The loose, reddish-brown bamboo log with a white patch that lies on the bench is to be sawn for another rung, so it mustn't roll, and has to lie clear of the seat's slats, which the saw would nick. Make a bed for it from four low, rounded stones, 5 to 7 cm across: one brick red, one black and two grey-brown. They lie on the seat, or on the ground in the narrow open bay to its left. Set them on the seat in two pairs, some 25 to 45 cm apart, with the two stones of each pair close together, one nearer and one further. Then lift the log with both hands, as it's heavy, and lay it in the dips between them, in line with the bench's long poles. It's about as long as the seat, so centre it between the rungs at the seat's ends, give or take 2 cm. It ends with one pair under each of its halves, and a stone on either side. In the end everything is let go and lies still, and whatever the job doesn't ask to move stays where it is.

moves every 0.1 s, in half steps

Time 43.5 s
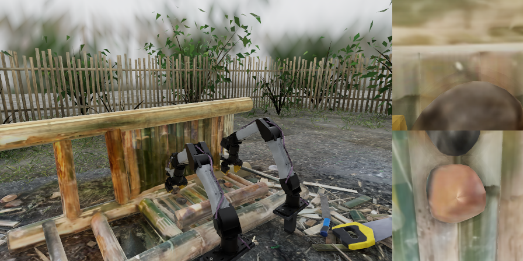C513 R556651587491599515583499556080 L470666557479591535583498556068

L502506498
L502506498
L500506498
L500506498
L502506498
L502506498
L502518498
L500530498
L500542500
L500552500
L500558500
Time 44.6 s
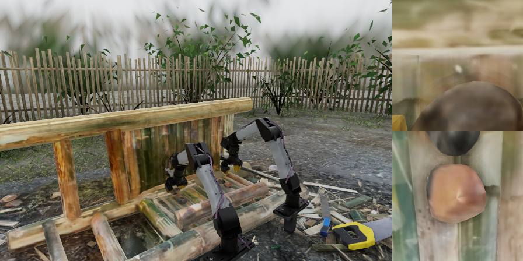C513 R556651587491599515583499556080 L469666558479591536583497556068

L502564496
L502562494494502498500
L504556494
L502550496
L502546498
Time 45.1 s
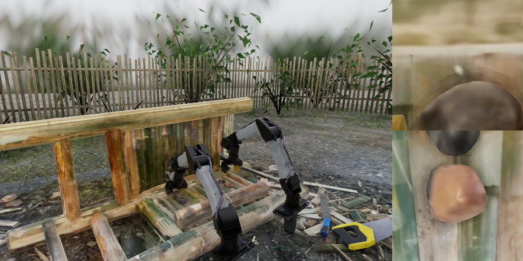C513 R556651587491599515583499556080 L469671558479591536583497556068

L502544496
L504542494
L504540494496502498518
L504538494496502498518
L505540492494502498512
